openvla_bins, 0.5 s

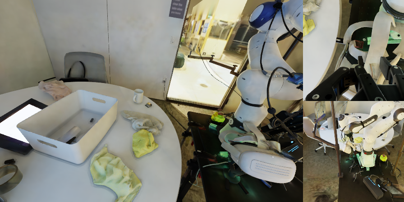R 424 106 437, -38 55 74, 92 32 24, 33. Camera 594, 14 -84 -53

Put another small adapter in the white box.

179 150 147 140 103 99 97
